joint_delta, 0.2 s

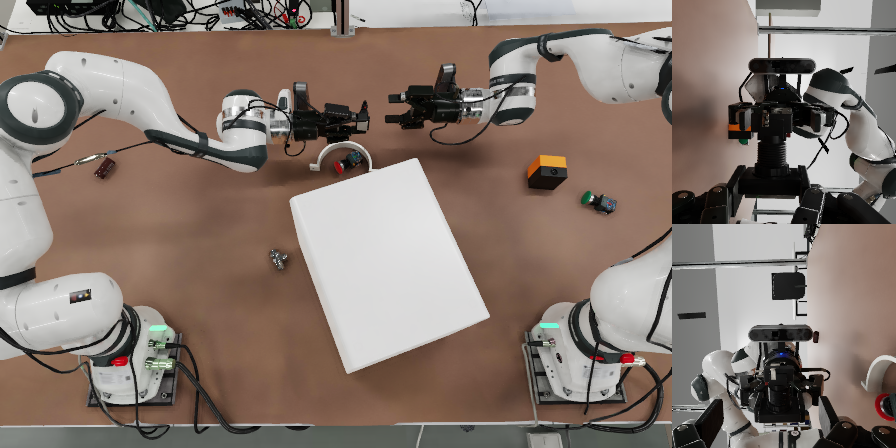R joints -16 45 37 -112 88 117 -63, 530 -96 189, -2 100 0, 0 0 -100, 81. L joints 15 61 -56 -107 -92 140 72, 493 -33 184, 2 -100 0, 1 0 100, 48. Camera -90 22 1040, 35 1 -94, -1 -100 -2

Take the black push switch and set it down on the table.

R500500500500500500500501 L502494498495504502498460
